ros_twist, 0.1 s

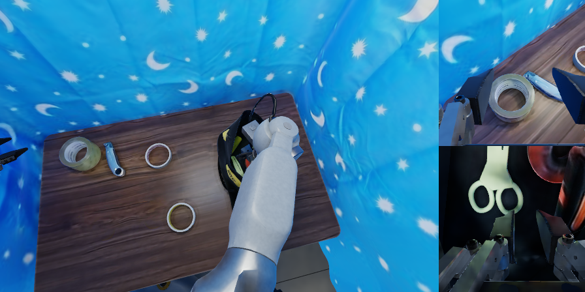R 608 -384 55, -8 -4 -100, 59 -81 -2, 23. L 590 272 267, 72 -31 -62, -39 -92 0, 60. Camera 454 -267 758, 34 3 -94, 9 -100 0

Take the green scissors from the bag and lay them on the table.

right_twist: {linear: {x: -0.008, y: -0.007, z: -0.099}, angular: {x: -0.05, y: -0.10, z: -0.01}}
right_gripper: {position: 0.022}
left_twist: {linear: {x: 0.000, y: 0.000, z: 0.000}, angular: {x: 0.00, y: 0.00, z: 0.00}}
left_gripper: {position: 0.060}
